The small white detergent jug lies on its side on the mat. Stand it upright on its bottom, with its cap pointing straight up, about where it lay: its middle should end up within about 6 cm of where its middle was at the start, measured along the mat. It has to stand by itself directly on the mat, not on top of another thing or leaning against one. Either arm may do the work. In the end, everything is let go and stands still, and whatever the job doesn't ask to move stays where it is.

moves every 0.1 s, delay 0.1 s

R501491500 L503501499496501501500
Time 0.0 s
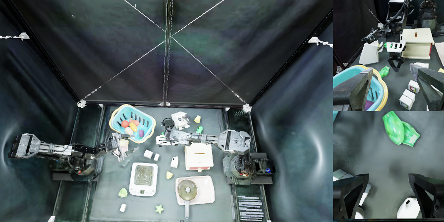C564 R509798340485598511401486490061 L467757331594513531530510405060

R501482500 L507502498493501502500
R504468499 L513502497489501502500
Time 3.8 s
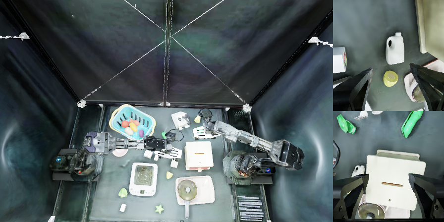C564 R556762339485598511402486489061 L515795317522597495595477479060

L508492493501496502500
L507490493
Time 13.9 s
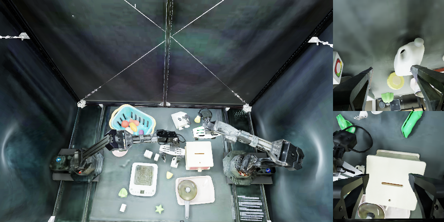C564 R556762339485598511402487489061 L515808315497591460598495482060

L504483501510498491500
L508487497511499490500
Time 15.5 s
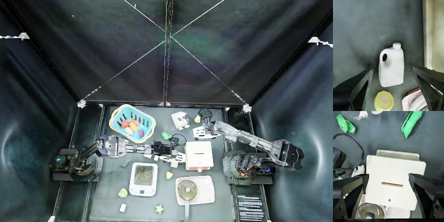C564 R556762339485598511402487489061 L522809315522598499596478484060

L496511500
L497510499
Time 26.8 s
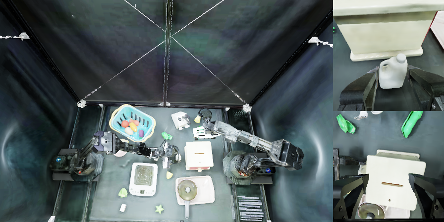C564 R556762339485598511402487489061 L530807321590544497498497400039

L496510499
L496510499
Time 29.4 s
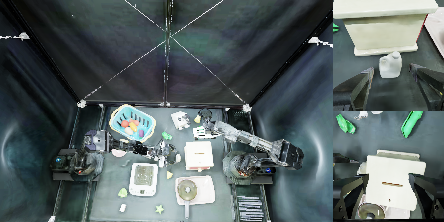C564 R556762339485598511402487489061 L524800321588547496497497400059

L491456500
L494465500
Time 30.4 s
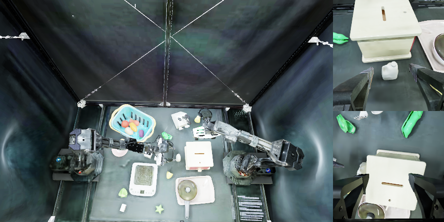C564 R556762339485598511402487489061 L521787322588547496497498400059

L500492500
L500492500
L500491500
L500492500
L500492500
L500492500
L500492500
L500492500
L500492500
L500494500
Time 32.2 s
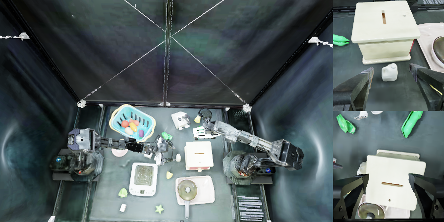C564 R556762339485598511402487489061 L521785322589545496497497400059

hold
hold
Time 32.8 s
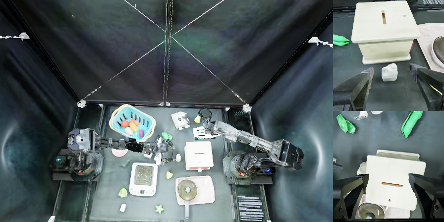C564 R556762339485598511402487489061 L521785322589545496497497400059

done
